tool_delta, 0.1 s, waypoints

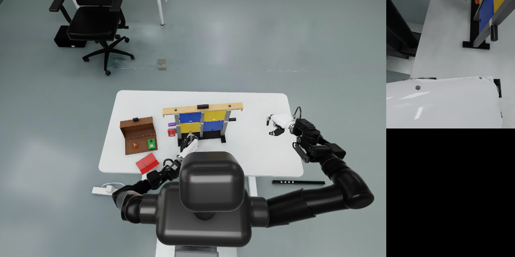R 367 912 483, -50 87 -1, -15 -7 99, 36, tips -54 109 197, -55 181 186, -64 128 153, -84 130 144, -104 131 134. L -32 1102 530, -17 55 82, 97 -4 22, 30, tips 39 125 192, 44 183 195, 56 130 159, 76 134 150, 96 137 141. Camera 1190, -1 88 47, 100 1 0

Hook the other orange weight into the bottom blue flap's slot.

R499500500500500500505t500501500i500499500 L502416476498493492507t500501500i500499500
